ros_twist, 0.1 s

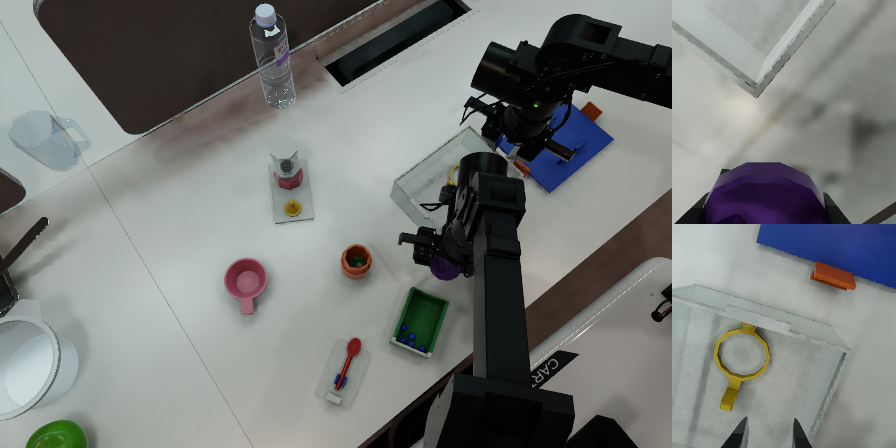R 364 -157 128, 3 -12 -99, -94 -34 1, 22. L 272 28 78, 0 0 -100, -73 -68 0, 52. Camera 206 291 772, 30 -21 -93, -57 -82 0

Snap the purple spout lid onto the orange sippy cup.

right_twist: {linear: {x: 0.000, y: 0.000, z: 0.000}, angular: {x: 0.00, y: 0.00, z: 0.00}}
right_gripper: {position: 0.020}
left_twist: {linear: {x: 0.156, y: 0.168, z: 0.061}, angular: {x: 0.02, y: -0.01, z: 0.50}}
left_gripper: {position: 0.038}
